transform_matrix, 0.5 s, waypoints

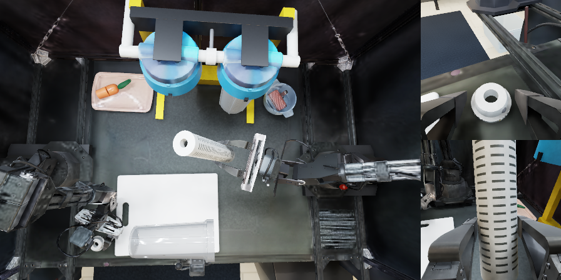R 46 -55 248, 27 96 -7, 96 -26 11, 48. L -246 347 18, -81 32 -50, 39 92 -2, 60. Camera -7 0 856, 14 -5 -99, -1 -100 5
right matrix: -0.086 0.959 0.270 0.046 0.102 -0.261 0.960 -0.055 0.991 0.110 -0.075 0.248; gripper: 0.048
left matrix: -0.448 0.387 -0.806 -0.246 0.211 0.922 0.325 0.347 0.868 -0.025 -0.495 0.018; gripper: 0.060

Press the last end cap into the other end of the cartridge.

right gripper: 0.030
left matrix: -0.453 0.392 -0.801 -0.247 0.210 0.920 0.331 0.348 0.866 -0.018 -0.499 0.011; gripper: 0.061
